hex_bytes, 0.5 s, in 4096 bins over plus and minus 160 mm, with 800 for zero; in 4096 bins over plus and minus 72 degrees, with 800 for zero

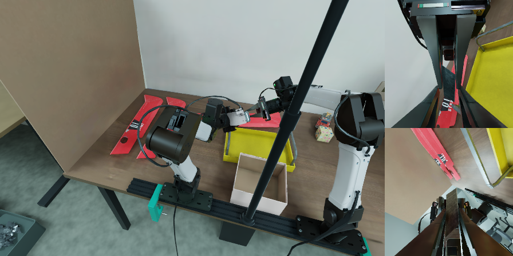R 232 506 653, -91 42 5, 29 70 -65, 16. L 209 519 659, 80 20 57, 28 71 -64, 27. Camera 725, 0 67 74, 100 0 0

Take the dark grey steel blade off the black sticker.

800800800800800800FEA8027FF800800800800002
